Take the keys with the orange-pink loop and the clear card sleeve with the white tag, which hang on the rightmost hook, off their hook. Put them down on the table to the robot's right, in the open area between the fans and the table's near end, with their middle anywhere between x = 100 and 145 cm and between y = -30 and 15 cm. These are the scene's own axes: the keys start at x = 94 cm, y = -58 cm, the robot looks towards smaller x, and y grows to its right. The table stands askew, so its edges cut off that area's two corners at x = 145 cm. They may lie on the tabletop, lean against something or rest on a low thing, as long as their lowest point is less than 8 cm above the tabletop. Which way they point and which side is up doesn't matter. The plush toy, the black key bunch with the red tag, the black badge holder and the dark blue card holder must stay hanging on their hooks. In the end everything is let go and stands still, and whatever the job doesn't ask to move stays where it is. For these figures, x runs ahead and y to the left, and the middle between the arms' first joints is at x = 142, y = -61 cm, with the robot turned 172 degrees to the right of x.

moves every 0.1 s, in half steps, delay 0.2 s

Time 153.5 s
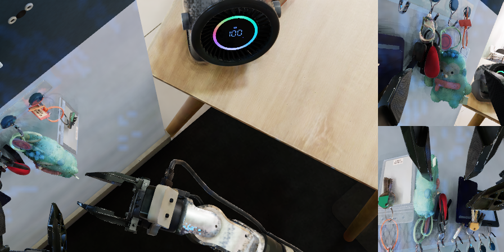C580 R465691261406481529528508596037e546714225 L446688256501471596597476492080e478708180

R521460535489530467500
R515466541488530465500
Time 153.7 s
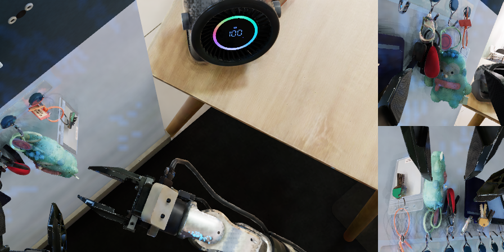C580 R467686263408490537536507593037e543713228 L446688256501471596597476492080e478708180

R506480548488528465500
R501488552488528468500
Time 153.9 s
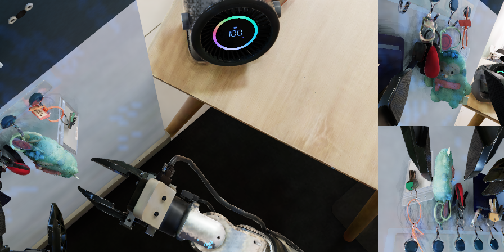C580 R468681266411498545545506589037e537710231 L446688256501471596597476492080e478708180

R497500545489522475500
R498510537490516480500
